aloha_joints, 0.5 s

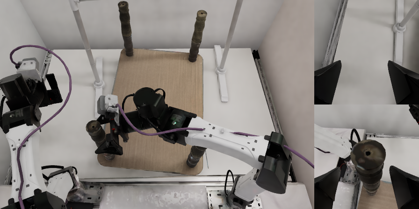R joints 64 92 79 -1 -34 -5, 107 174 327, -20 96 -19, 98 19 -6, 86. L joints 26 54 53 -29 10 5, 287 408 258, 83 21 -52, 25 -97 1, 80. Camera -141 -3 961, 50 1 -87, 5 -100 1
[0.453, 0.947, 0.917, -0.510, 0.166, 0.080, 0.90, 1.113, 1.607, 1.372, -0.011, -0.595, -0.084, 0.96]

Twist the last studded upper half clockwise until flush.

[0.453, 0.947, 0.917, -0.510, 0.166, 0.080, 0.90, 0.986, 1.955, 1.904, -0.536, -1.276, -0.542, 0.96]
